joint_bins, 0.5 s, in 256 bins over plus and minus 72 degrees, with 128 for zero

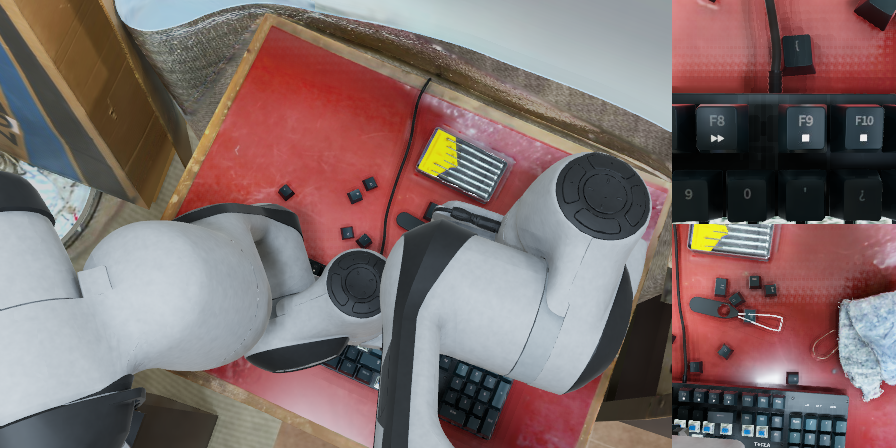R joints 0 -38 0 -158 1 121 45, 332 -232 303, -1 2 -100, -3 -100 -2, 78. L joints -45 14 -4 -153 5 167 -4, 261 -85 59, 0 0 -100, -10 -100 0, 15. Camera 117 -108 1166, 23 8 -97, 31 -95 0

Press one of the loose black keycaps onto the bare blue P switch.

128 128 128 128 128 128 128 255 127 132 129 129 129 131 127 38
